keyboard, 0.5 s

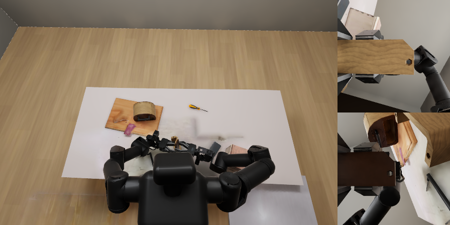R 40 1169 257, -93 17 34, -38 -31 -87, 48. L 30 1204 249, 93 -16 -34, -37 -30 -88, 48. Camera 1375, -2 92 40, 100 2 0

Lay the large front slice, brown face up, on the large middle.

R> r1 x14 L> z16
